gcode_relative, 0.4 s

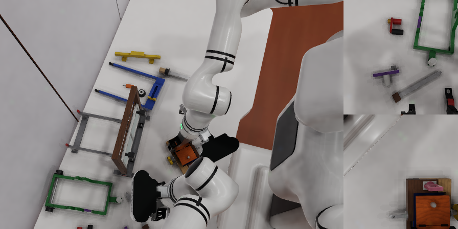R 280 -10 39, 14 2 -99, 69 71 12, 47. L 304 171 67, 33 10 -94, 30 -95 0, 53. Camera 227 260 949, 11 -36 -93, -96 -29 0

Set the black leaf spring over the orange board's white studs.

T1 G91 G1 X-5.5 Y0.3 Z-0.8 A0.0 B0.0 C0.0 S3.1
T2 G91 G1 X0.0 Y0.0 Z0.0 A0.0 B0.0 C0.0 S53.1
